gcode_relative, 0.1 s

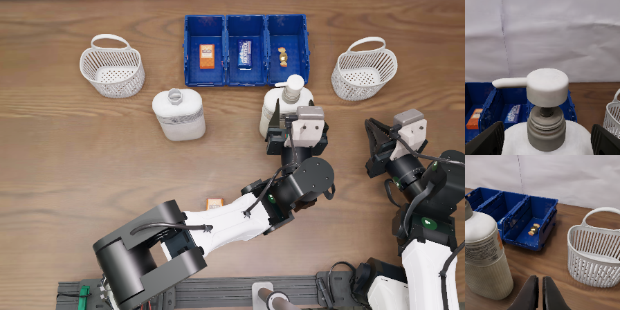R 303 -245 199, 90 34 -26, 35 -94 -2, 6. L 337 -96 217, 100 -4 -7, -4 -100 -1, 60. Camera 30 36 908, 29 -2 -96, -3 -100 1

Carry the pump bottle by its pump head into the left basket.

T1 G91 G1 X0.0 Y0.4 Z-0.2 A0.0 B0.0 C0.2 S7.3
T2 G91 G1 X4.3 Y-0.6 Z0.6 A0.0 B0.0 C0.0 S60.4
